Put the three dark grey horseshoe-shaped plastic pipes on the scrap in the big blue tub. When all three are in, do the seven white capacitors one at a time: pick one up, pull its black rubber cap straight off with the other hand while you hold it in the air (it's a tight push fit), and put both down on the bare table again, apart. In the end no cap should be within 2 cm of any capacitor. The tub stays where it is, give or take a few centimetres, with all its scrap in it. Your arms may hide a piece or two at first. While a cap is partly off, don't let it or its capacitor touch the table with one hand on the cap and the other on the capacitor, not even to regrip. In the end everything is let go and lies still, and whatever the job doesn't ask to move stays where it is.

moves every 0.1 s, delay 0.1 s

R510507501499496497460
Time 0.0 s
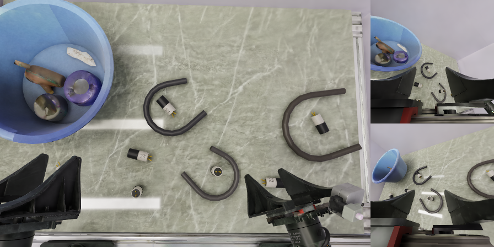C584 R545622236478530593592537510086 L452591243510517598582442501086

R520515503498492495460
R537527505496481488468
R546535503495470483495
R545538500493457478500
R536541495491444475500
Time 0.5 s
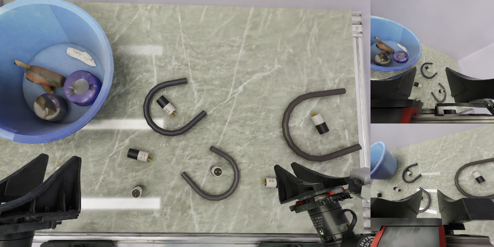C584 R563630239478538590595528512044 L452591243510517598582442501086

R527544492489435474500
R527535494492431475500
R533526497497432477500
R543526498498433476500
R550530499498439477500
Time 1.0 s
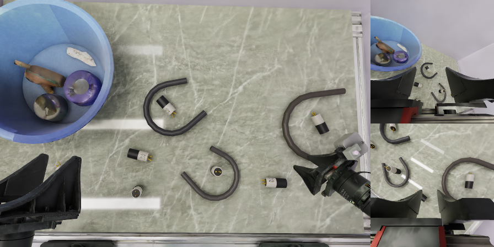C584 R581648238450565557581512557044 L452591243510517598582442501086

R551534496496444479500
R545531493496453484500
R538524491497463487500
R520510488499476493500
R508499489500485496500
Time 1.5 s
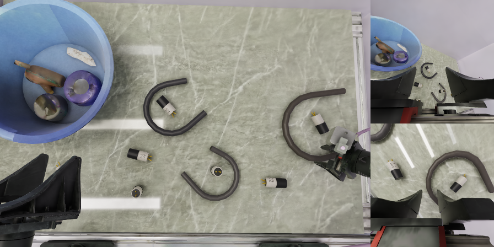C584 R600661241444579526544502590044 L452591243510517598582442501086

R501494491500492499500
R500493493499496500500
R499493494498498501500
R499493494498499502500
R499493495
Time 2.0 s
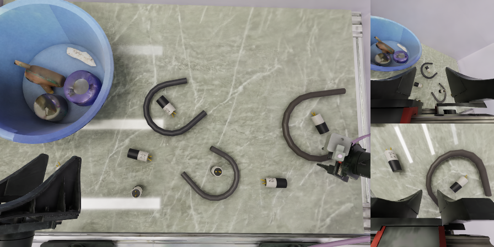C584 R602661240445581521535500594044 L452591243510517598582442501086

R499495496
R498497497
R498498498
hold
R500499502
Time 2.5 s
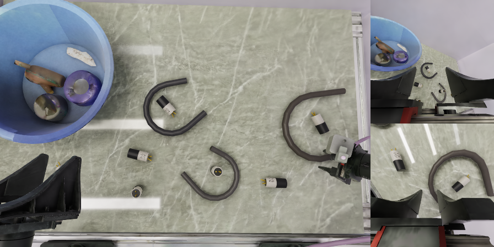C584 R602660238443580519535502594044 L452591243510517598582442501086

R500499502
R500499502
R500499502
R499499502
R500499502
R500499502
R500499502
hold
R497507502
R496514502
R493523502500501500500
R490531499
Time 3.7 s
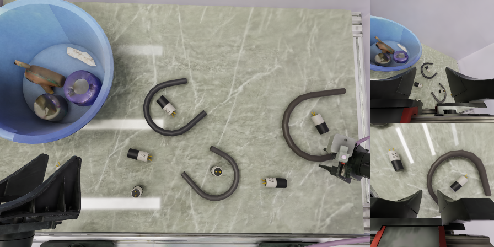C584 R602660240444580521535500594044 L452591243510517598582442501086

R488535497497502501500
R487535499497502501500
R488532499497502501500
R490527499497502501500
R492520498497502501500
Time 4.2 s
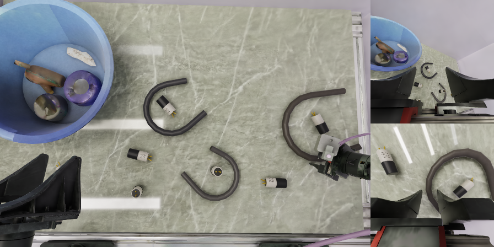C584 R600669240445580522536499593044 L452591243510517598582442501086

R493515497497501501500
R493513495496501502500
R492513493495501502500
R492513492495501502500
R492513491495501502500
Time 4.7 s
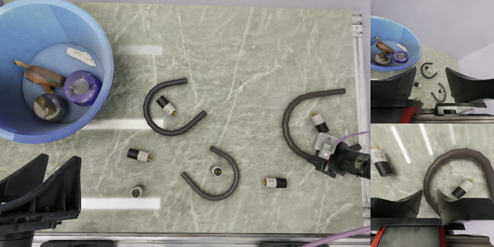C584 R600670242445580524537497593044 L452591243510517598582442501086

R493511492495500502500
R496506495497500501500
R499502499
hold
hold
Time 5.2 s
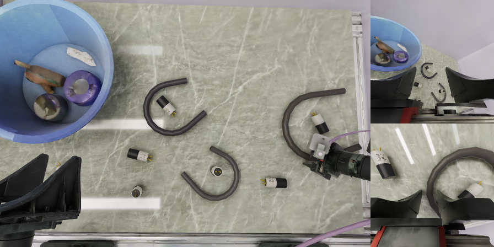C584 R598673240444580521537502593044 L452591243510517598582442501086

R500499499500500500460 L500500500500500500460
R500499499500500500460 L500500500500500500460
R500499499500500500470 L500500500500500500468
R500499499500500500481 L500500500500500500494
R500499499500500500481
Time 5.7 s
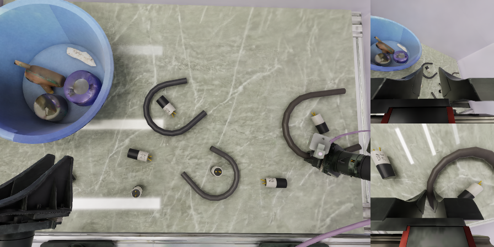C584 R598673240444580521537502593020 L452591243510517598582442501045

R500499499500500500481
R500488499
R500476499
R494455498500496500490
R488436499501493500490
R468432498503486499490
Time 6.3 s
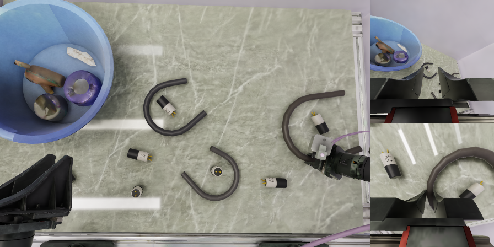C584 R597669238443580519536505593020 L452591243510517598582442501043

R449438492503481499490
R431454483500478500490 L506506504497503503500
R425465480498479500490 L512513509494506506500
R426472484499483500490 L522523515487514514500
R426475487501485500490 L529528519481521520500
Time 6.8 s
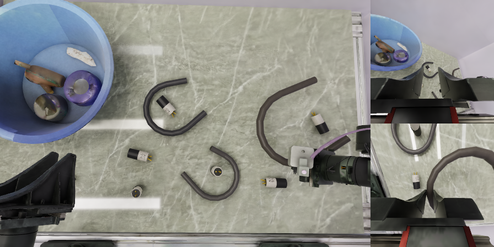C584 R574652235440580503509503599020 L453594244512521597583445502043

R426476491503486500490 L534528520477528526500
R425477495504487500490 L535529518474533529500
R424477500506489501490 L534532515472536532500
R422479502507490501490 L532534510470538533500
R424482504506491501490 L530534507471537532500
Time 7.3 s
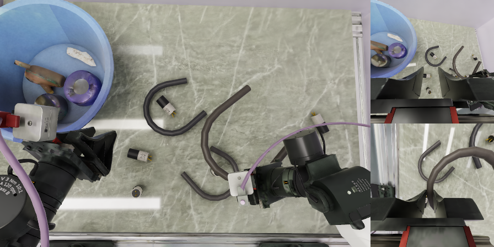C584 R544646227442580485483507598020 L466605256527557578595472487043

R426484506505492501490 L528536504471536531500
R434484508505495501490 L526536498473533527500
R441483509506497501490 L523532496476529524500
R452483510507498501490 L517525494481522519500
R460484511507499501490 L513519493485518515500
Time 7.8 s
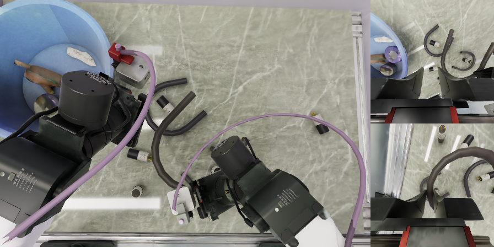C584 R518643223445580475469508595020 L478617265525586545590496457043

R474487513507501502490 L506510490490512509500
R485490514506502502490 L501504489494507506500
R493492514506502501490 L499499489497504503500
R493492516506502502490 L501497492499503502500
R493492516506501502490 L502496494499503501500
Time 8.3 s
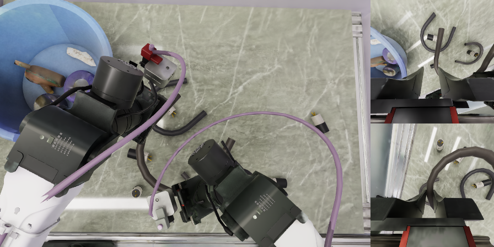C584 R511641223446580475468508594020 L480621265521592534586500448043

R493492515506501502490 L502496494500503501500
R494493513506501502490 L501496496
R497496509504501501490 L501497497
R498498506503501501490 L500497499
R498498504 L500496499
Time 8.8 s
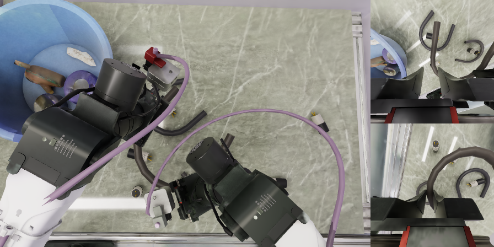C584 R510639225445581478468504595020 L480621263521592532584500446043

R498499502 L500496500
R498499501 L500496500
L500497500
L500497500
L500497500
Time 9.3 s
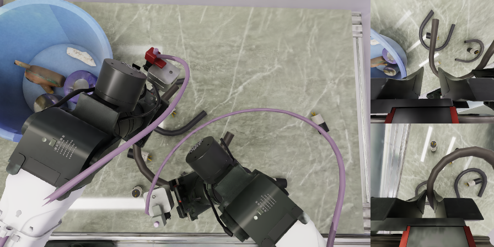C584 R509639227444581480469502595020 L480621263521592532584500446043

L500497500
L500497500
L500498501
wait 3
L501508501
L501516502500499499500
L502525502500498498500
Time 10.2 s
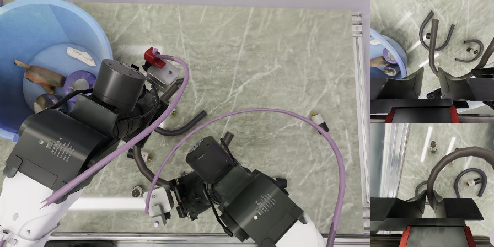C584 R509639227444581480469502595020 L480620263521592533584500446043

L502533502500497497500
L504534506501497497500
L506531509501497497500
L507524511502498497500
L506521510502498497500
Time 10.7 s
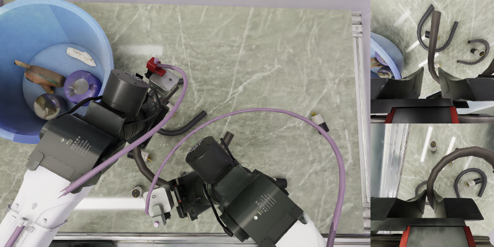C584 R509639227444581480469502595020 L480630263521592533584500446043

L504518506
L503516504
L502512502
L502511502
L501511501
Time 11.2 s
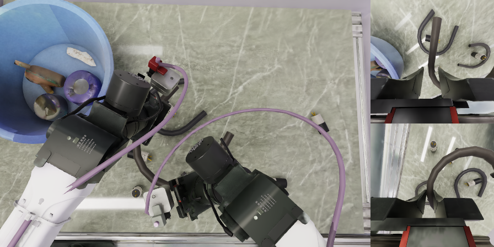C584 R509639227444581480469502595020 L481632265522591535585500447043

L501511500
L501510499
L501508500
L501506500
L500504500
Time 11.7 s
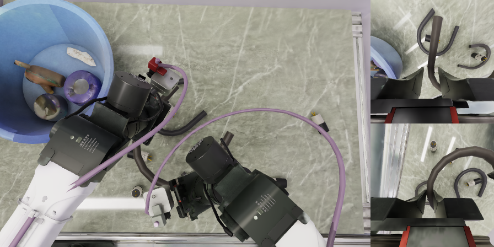C584 R509639227444581480469502595020 L481634265522591535585499448043

L500504500
L499503500
L499503500
L499503500
L499503500
L499502500
hold
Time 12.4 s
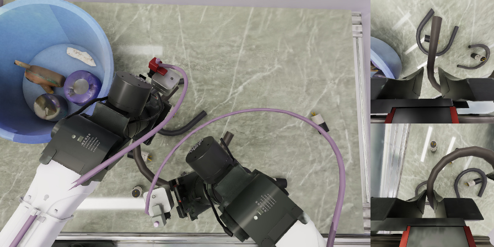C584 R509639227444581480469502595020 L482634265523591534585498448043

hold
hold
hold
L499500500500500501460
L499501501500500501460
L499501501500500501471
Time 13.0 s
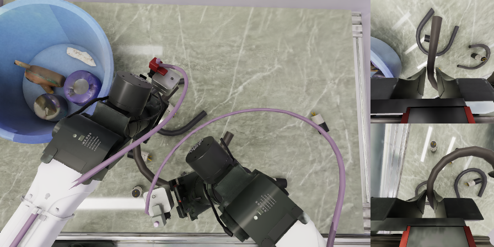C584 R509639227444581480469502595020 L482635265523591534585498448024

L499501501500500500482
L499501501500500500482
L500501501500500500482
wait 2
R500500500500499500529
R500500500500499500529 L500500500
R500500500500499500527
hold
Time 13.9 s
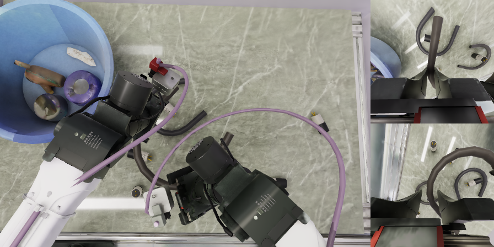C584 R510639226445581480469502595046 L482636265522592534585498448019

R503487501 L500497500
R506474502 L500497500
R517459504499511499500 L487495504
R529454504496523496500 L475493508
R549468504493540493500 L455482513503493500490
